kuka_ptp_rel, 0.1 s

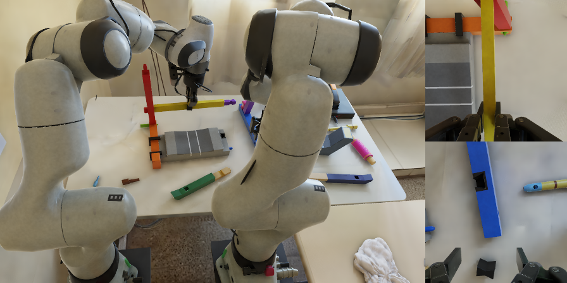R joints -3 7 -18 -145 9 149 -25, 432 -354 87, 0 5 -100, -4 -100 -5, 74. L joints 4 35 -37 -99 30 122 -139, 581 -75 131, 1 11 -99, 100 6 1, 15. Camera -317 -1 922, 66 -13 -74, -12 -99 7

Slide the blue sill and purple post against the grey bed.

R: PTP_REL {A1 0.06, A2 0.33, A3 0.19, A4 -0.10, A5 -0.08, A6 0.74, A7 -0.68}
R: GRIP(73.8)
L: GRIP(0.1)
